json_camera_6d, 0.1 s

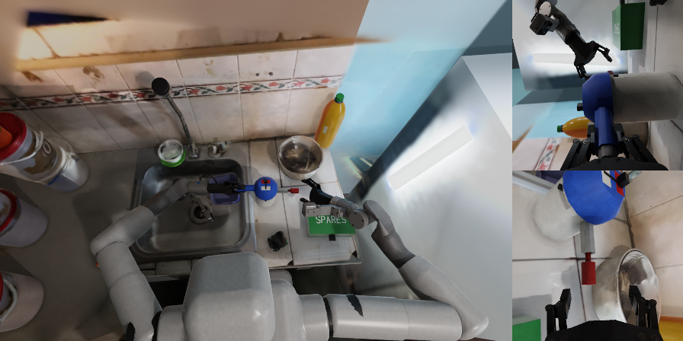R 186 79 1026, -61 -28 74, 3 -94 -33, 72. L -51 72 1036, 100 0 -2, 2 45 89, 24. Camera 1238, -2 -45 -89
{"right": {"position": [0.186, 0.079, 1.026], "rotation": [-0.793, 0.180, -0.583, 0.028, -0.944, -0.329], "gripper": 0.072}, "left": {"position": [-0.051, 0.072, 1.036], "rotation": [-0.014, 0.893, -0.450, 0.017, 0.450, 0.893], "gripper": 0.024}}

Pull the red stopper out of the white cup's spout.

{"right": {"position": [0.177, 0.090, 1.033], "rotation": [-0.777, 0.209, -0.593, -0.011, -0.947, -0.320], "gripper": 0.072}, "left": {"position": [-0.052, 0.071, 1.036], "rotation": [-0.013, 0.892, -0.451, 0.019, 0.451, 0.892], "gripper": 0.000}}
